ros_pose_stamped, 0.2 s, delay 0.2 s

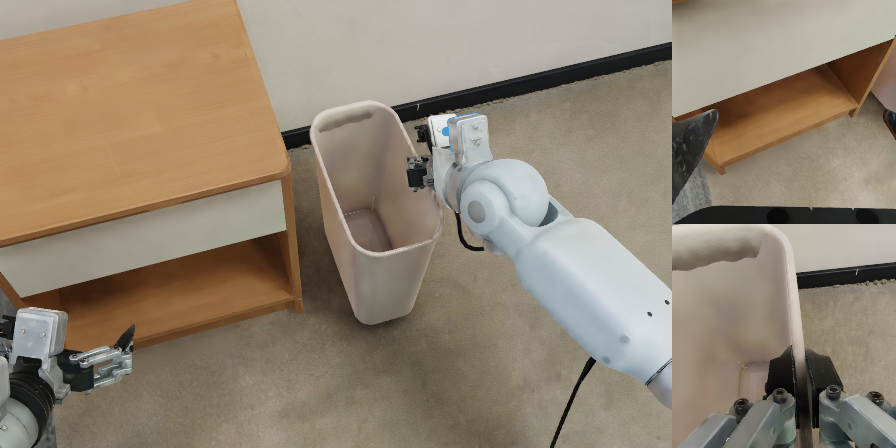R 726 -275 210, 74 2 -67, -4 -100 -7, 7. L 553 206 339, 72 -39 -57, -47 -88 0, 100. Camera 110 69 1135, 50 -18 -85, -34 -94 0
right_pose: {position: {x: 0.7260, y: -0.2755, z: 0.2099}, orientation: {x: -0.913, y: 0.035, z: -0.406, w: 0.024}}
right_gripper: {position: 0.0066}
left_pose: {position: {x: 0.5530, y: 0.2063, z: 0.3393}, orientation: {x: 0.860, y: -0.215, z: 0.448, w: 0.114}}
left_gripper: {position: 0.1005}

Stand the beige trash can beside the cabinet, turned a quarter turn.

right_pose: {position: {x: 0.7334, y: -0.2791, z: 0.1887}, orientation: {x: -0.913, y: 0.035, z: -0.406, w: 0.016}}
right_gripper: {position: 0.0000}
left_pose: {position: {x: 0.5529, y: 0.2061, z: 0.3393}, orientation: {x: 0.861, y: -0.214, z: 0.447, w: 0.114}}
left_gripper: {position: 0.1014}
